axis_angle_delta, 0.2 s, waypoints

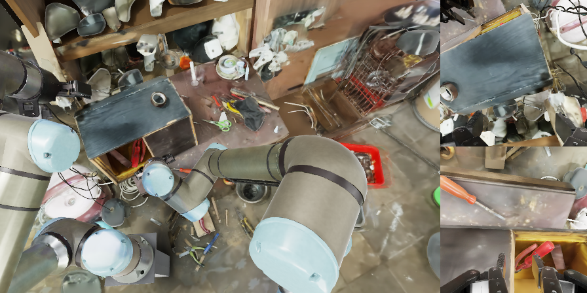R 301 217 115, 54 27 -80, -46 89 -1, 36. L 367 366 419, 49 0 -87, -1 100 -1, 88. Camera -103 -9 954, 48 -2 -88, -6 -100 -2

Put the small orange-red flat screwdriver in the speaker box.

right position: -0.2 -1.2 0.1; rotation: 0.07 -0.05 1.00 7.5; gripper: 3.6
left position: 0.0 0.0 0.0; gripper: 8.8
